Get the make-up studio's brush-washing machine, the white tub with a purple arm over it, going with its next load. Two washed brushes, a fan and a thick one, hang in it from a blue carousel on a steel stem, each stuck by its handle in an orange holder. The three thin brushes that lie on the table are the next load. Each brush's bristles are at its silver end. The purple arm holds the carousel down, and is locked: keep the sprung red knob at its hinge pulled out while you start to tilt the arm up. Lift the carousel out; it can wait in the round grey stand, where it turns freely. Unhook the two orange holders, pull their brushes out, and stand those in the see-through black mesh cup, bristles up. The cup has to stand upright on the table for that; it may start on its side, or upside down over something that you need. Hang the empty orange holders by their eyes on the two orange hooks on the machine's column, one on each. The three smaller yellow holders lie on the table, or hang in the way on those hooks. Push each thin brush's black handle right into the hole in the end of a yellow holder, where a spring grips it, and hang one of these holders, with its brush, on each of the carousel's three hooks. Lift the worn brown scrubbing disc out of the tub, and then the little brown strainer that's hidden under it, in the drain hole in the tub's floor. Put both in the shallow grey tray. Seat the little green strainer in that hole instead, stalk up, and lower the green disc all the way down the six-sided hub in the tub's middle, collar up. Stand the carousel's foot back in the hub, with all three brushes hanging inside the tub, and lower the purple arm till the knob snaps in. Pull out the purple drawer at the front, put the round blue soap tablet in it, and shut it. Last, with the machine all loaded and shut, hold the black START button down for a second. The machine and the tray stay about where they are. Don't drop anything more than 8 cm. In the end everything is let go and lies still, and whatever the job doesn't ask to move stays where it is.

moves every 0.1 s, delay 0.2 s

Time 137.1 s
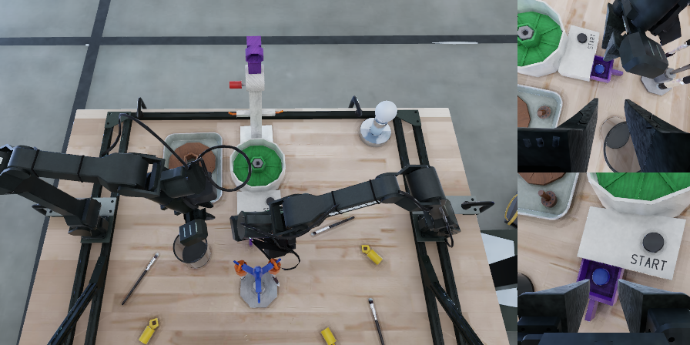C565 R498737327464587533592529525030 L471712322551586501520489403026

R511493499489513513500 L507509495494491505500
R512493499489512512500 L506508496495491505500
R513493499490511511500 L506508496495491505500
R509495500493508508500 L504505497497494503500
R508494500493507507500 L504505498497494503500
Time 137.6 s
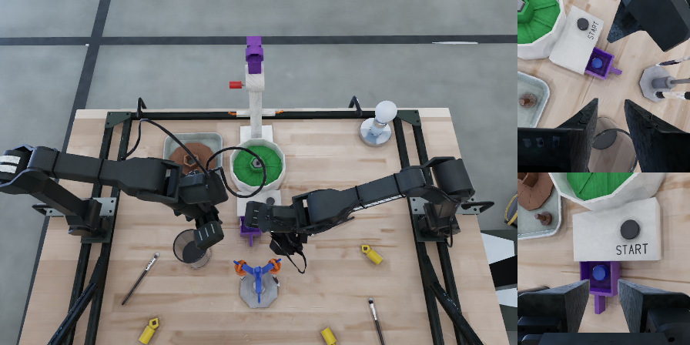C565 R504735327452584527587550498030 L474716320544590500536482408026

R510492499492508508500 L505506498497494504500
R510493499493508508500 L505506497497494503500
R510493499492508508500 L504505497497494503500
R511492500491508508500 L504505497497493504500
R510492500492508508500 L505505497497493503500
